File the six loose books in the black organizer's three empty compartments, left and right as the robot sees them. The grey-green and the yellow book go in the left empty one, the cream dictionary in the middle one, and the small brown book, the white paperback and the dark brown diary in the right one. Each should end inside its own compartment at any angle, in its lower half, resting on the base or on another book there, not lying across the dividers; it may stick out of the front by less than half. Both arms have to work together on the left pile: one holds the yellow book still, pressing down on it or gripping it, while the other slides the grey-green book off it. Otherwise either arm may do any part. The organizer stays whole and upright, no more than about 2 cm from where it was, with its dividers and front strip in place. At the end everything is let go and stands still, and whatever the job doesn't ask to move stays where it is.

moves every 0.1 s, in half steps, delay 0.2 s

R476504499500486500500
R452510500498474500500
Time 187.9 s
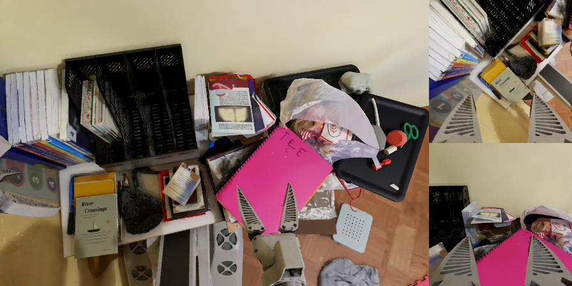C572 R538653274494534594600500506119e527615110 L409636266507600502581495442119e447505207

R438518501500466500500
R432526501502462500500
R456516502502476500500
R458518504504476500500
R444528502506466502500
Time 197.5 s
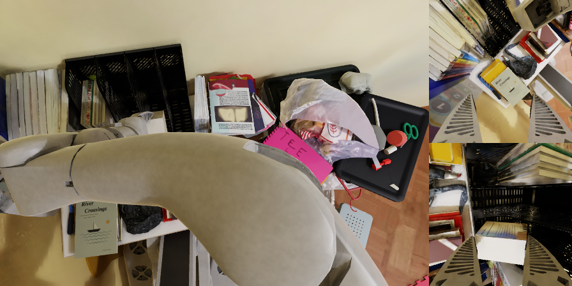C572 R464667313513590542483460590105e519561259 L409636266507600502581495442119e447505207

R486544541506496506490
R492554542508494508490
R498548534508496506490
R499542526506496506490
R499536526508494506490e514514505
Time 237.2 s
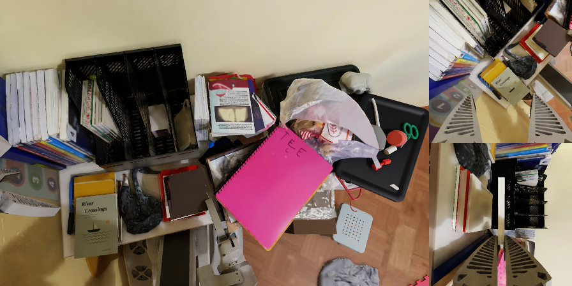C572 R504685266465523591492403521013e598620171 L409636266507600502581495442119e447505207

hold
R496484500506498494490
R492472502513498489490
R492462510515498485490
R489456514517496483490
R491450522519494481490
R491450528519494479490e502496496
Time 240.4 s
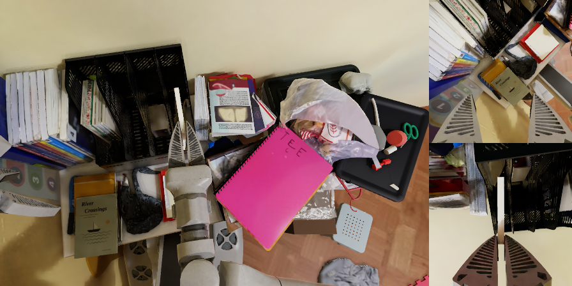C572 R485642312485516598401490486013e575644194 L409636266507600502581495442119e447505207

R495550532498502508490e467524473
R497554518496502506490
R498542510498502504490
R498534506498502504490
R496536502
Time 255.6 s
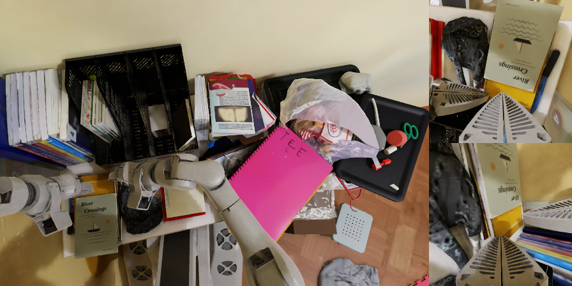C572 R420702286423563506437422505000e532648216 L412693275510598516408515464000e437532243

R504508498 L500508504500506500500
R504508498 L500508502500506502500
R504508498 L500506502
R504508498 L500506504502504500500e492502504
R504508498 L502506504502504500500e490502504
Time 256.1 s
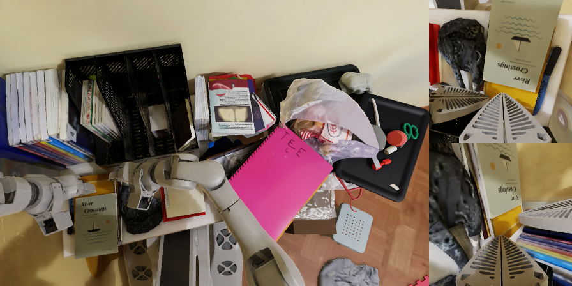C572 R420702286423563506437422505000e532648216 L413695276511598516406515469000e437534244

R504508498 L502506500500504500500
R504508498 L502506498
R504508498 L500506502500504500500
R504508498 L500506502502504500500
R504508498 L500506504502504500500
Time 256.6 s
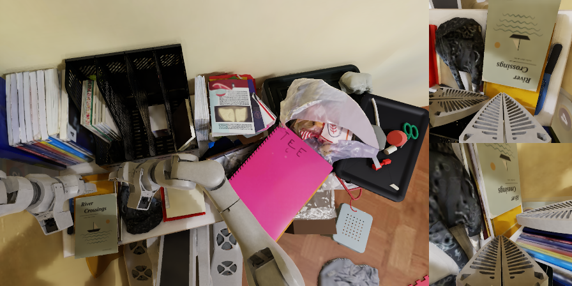C572 R420702286423563506437422505000e532648216 L413696276511598516405515472000e436535245

R504508498 L500506500
R504508498 L500506500500504500500
R504508498 L500504504502506500500
R504508498 L498504504
R504508498 L498504502
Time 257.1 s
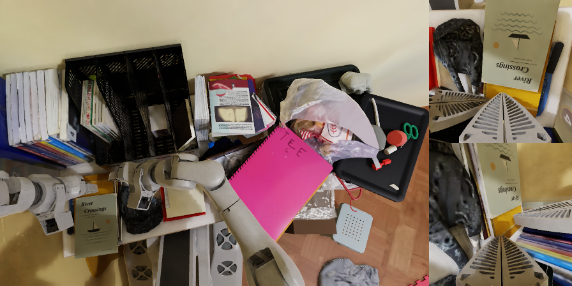C572 R420702286423563506437422505000e532648216 L413697276512598516404516475000e436536245

R504508498
R504508498
R504508498
R504508498
R504508498
R504508498
R504508498
R504508498
R504508498 L500508500500502502500
R504508498 L500516498
R504508498 L500520498
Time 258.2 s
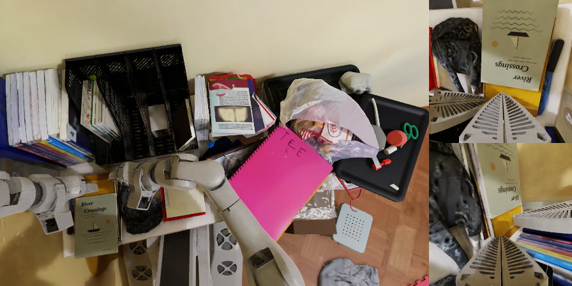C572 R420702286423563506437422505000e532648216 L413698277511598517404515476000e436537246

R504508498 L502522498
R504508498 L504514494
R504508498 L507504488
R504508498 L507500484
R504508498 L507500484
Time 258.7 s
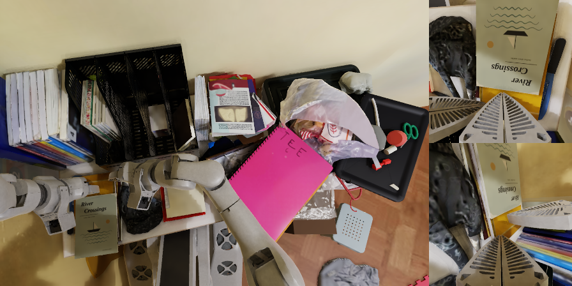C572 R420702286423563506437422505000e532648216 L413702276511598517404514478000e436540247

R504508498 L507498486
R504508498 L507498486
R504508498 L507498488
R504508498 L506500492
R504508498 L506500492
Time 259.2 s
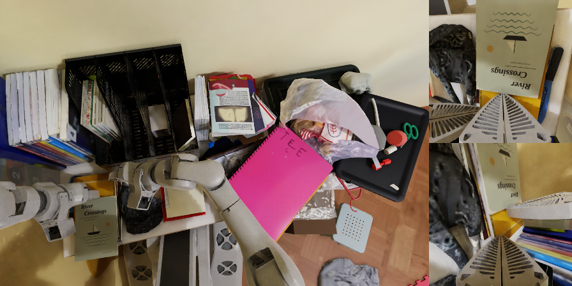C572 R420702286423563506437422505000e532648216 L413702272511598517404514477000e437539247

R504508498 L506500490
R504508498 L506500490
R504508500 L506498492
R504508498 L504498498e490494500
R504508498 L504500504e490496500
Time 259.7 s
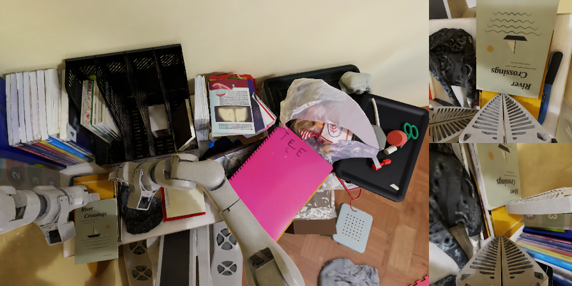C572 R420702286423563506437422505000e532648216 L414702270511598517404514477000e437539247

R504508498 L502500506
R504508498 L504500506
R504508498 L504502504
R504508498 L502502502
R504508498
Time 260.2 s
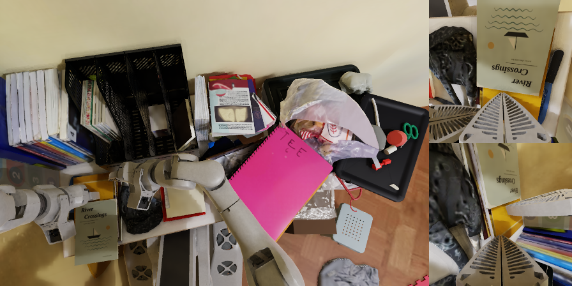C572 R420702286423563506437422505000e532648216 L413702271511598517404514477000e436538247

R504508498 L502502500
R504508498 L502504500
R504508500 L502504500
R504508498 L500504500
R506508498 L500502502
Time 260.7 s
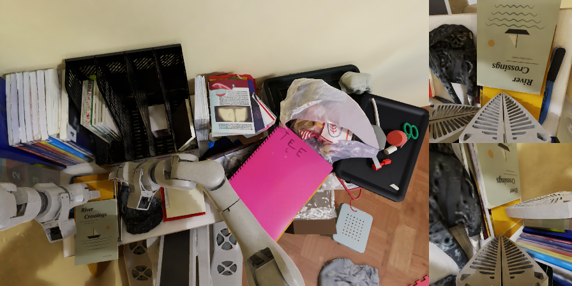C572 R420702286423563506437422505000e532648216 L414702272511598517404515477000e436539247

R504508498
R504508498 L502504500
R504506500 L500504500
R504506500 L500504500
R504506498 L500500500
R504506498
R504506500 L500490498
R504506500 L500482496
R504506498 L500476494
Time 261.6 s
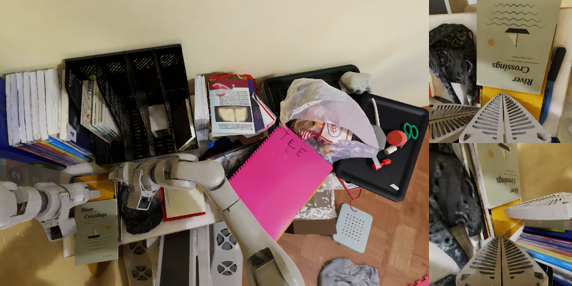C572 R420702286423563506437423505000e532648216 L414702273511598517404515477000e435539247

R504506498 L500484494
R504506500 L500492496
R504506500 L500498494
R504506498 L500500494
R504506498 L500500494
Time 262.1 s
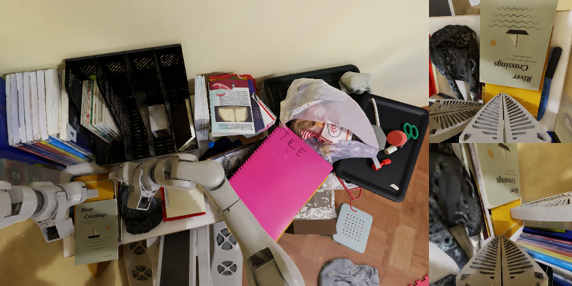C572 R420702286423563506437423505000e532648216 L414699272511598517404515477000e436536245

R504506500 L500502496
R504506500 L500504496
R504506498 L500504498
R504506498 L500506500
R504506500 L500506500
R504506500 L500504502
R504506498 L500504506
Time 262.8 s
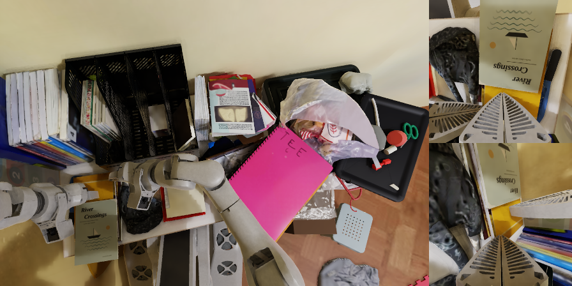C572 R420702286423563506437423505000e532648216 L414700271511598516404515477000e436536246

R504506498 L500504506
R504506500 L500502506
R504506500 L500502506
R504506498 L500502506
R504506498 L500502506
R504506500 L500502504
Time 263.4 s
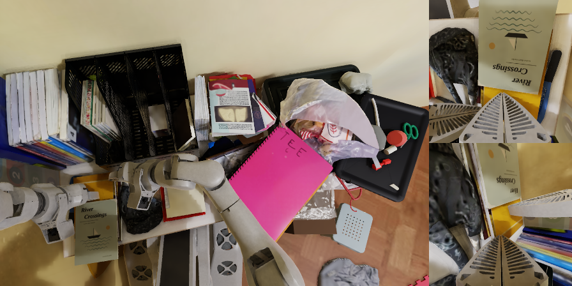C572 R420702286423563506437423505000e532648216 L414700271511598516404515477000e436537246

R504506500
R504506498
R504506498
R504506500
R504506500
R504506498
R504506498
R504506500 L500498500
R504506500 L500496500
R504506498 L498496500
R504506498 L498498498
R504506500 L498498496
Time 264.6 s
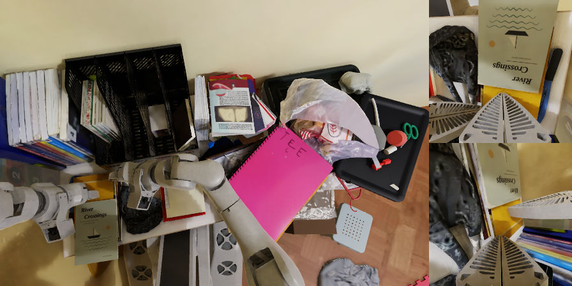C572 R420702286423563506437423505000e532649216 L413700272511598517404515477000e436537246

R504506500 L498500496
R504506498 L498500496
R504506498 L500502496
R504506500 L500502496
R504506500 L500502496
R504506498 L500502496
R504506498
R504506500
R504506500
R504506498
R504506498
R504506500
R504506500
R504506498
R504506498 L500502502
R504506500 L500504502
R504506500 L500504504
R504506498 L500504506
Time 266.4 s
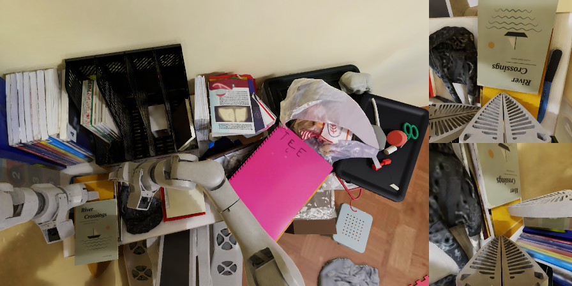C572 R420702286423563506437423505000e532649216 L413701271511598516404515477000e435537246

R504506498 L500504508
R504506500 L500504508
R504506500 L500504506
R504506498 L500504504
R504506498 L500502504
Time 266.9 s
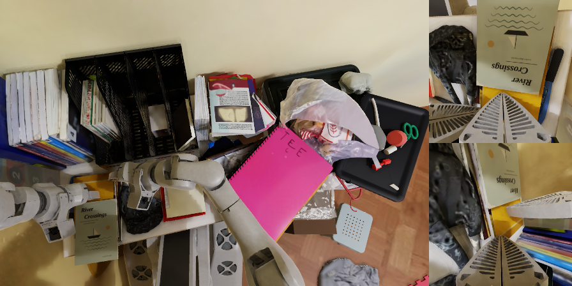C572 R420702286423563506437423505000e532649216 L413702272511598516404515477000e435538247

R504506500 L500502506
R504506500 L500502506
R504506498 L500502504
R504506498 L500500500
R504506500
R504506500
R504506498
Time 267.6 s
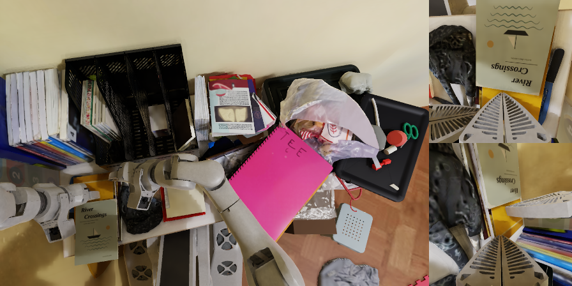C572 R420702286423563506437423505000e532649216 L413702272511598516404515477000e435539247

R504506498
R508492498
R510480498
R518454499500502502534
R522432499500502508534
R540442492503504516523
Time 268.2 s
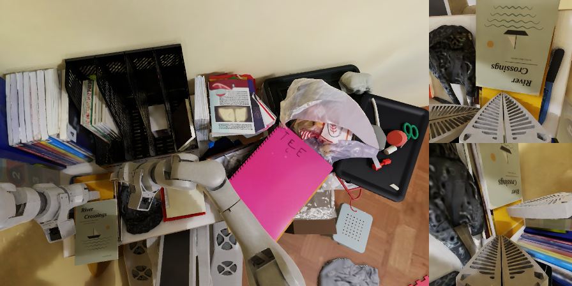C572 R422700285424565506435424505005e533649215 L413702272511598517404515477000e435539247

R557458485507506522500
R559470475505506524500
R548480456505502522500
R539484440505500524500
R533484435505500522500
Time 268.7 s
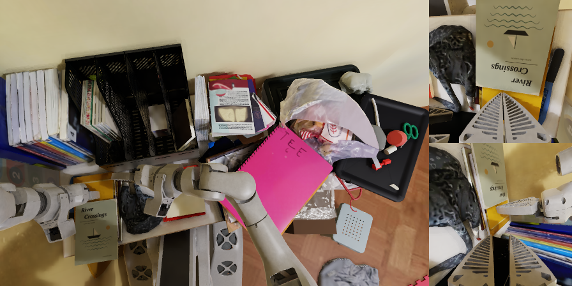C572 R434687282414550513450413503033e545653203 L413702272511598517404515477000e435539247

R523492429503500520500
R513494423501500518500
R510494418501500518500
R504494450501500512500
R502500448500500510500
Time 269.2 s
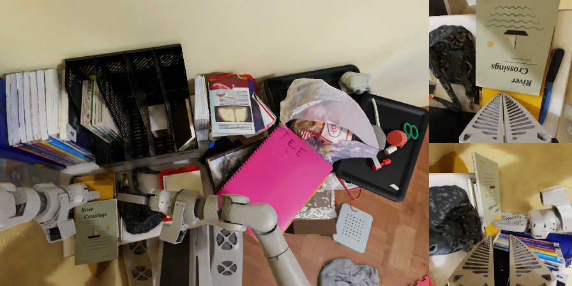C572 R439684267407535514465406499033e553654186 L413702272511598517404515477000e435539247

R503496440501504512500
R503498426501504514500
R502498456500504510500
R504504458498504510500
R506504448499504512500
